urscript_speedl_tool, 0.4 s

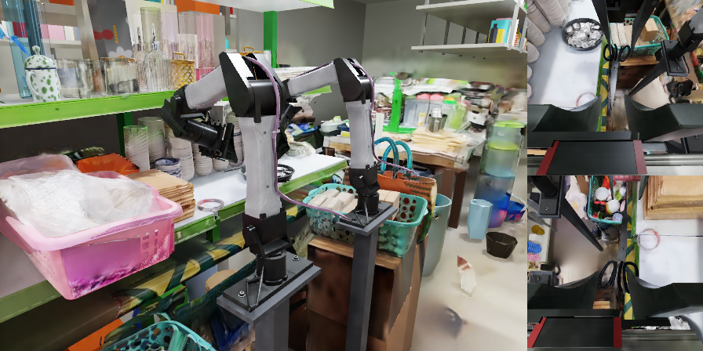R 8 276 1082, -47 59 -65, -79 4 61, 57. L -101 247 985, 59 40 71, 78 -4 -63, 45. Camera 434, 0 29 96, 100 0 0

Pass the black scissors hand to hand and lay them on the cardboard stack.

speedl(in_tool([-0.023, -0.002, 0.001, 0.03, -0.05, 0.07]), a=5) # right
rq_move(210) # right
speedl(in_tool([-0.022, 0.000, 0.071, -0.04, 0.03, -0.02]), a=5) # left
rq_move(124) # left
